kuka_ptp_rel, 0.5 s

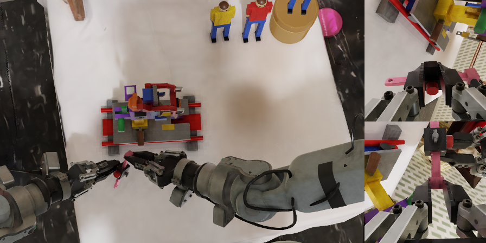R joints -18 47 -77 108 -92 -21 -20, 352 78 148, 54 72 -45, -43 69 58, 17. L joints 16 -27 71 -90 -140 23 15, 350 121 106, 21 -81 -55, 38 -45 81, 16. Camera 107 33 1359, 23 -6 -97, -25 -97 0

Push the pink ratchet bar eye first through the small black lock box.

R: PTP_REL {A1 -1.69, A2 1.78, A3 -0.12, A4 -1.94, A5 -1.07, A6 -1.01, A7 -0.19}
R: GRIP(0.0)
L: PTP_REL {A1 0.08, A2 0.00, A3 0.06, A4 0.20, A5 0.13, A6 0.05, A7 0.24}
L: GRIP(0.0)
